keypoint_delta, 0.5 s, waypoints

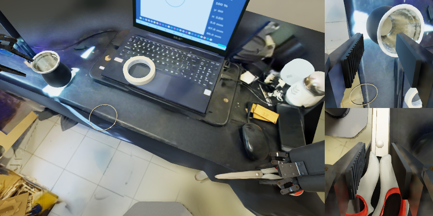R 270 529 41, -25 97 -2, -8 0 100, 28. L -372 405 306, 13 95 28, 41 -31 86, 37. Camera 546, 0 91 41, 100 0 0

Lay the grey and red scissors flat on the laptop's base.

R502477499499500510500500489 L500500500502499504498502496
